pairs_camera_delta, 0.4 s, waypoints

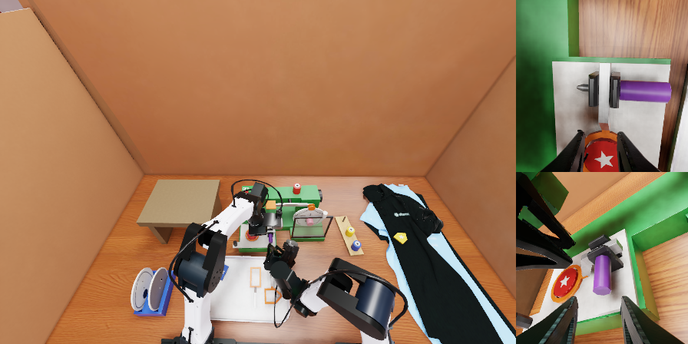R 60 298 808, -23 -43 87, 84 37 40, 33. L 17 237 849, 24 58 77, 1 80 -60, 25. Camera 863, -3 -70 -71

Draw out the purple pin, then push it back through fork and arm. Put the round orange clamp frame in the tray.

R: position x=+0 y=-6 z=+6 rotation rx=+0.5 ry=+0.7 rz=+0.5 grip=-1 | L: position x=+0 y=+0 z=+0 grip=-1
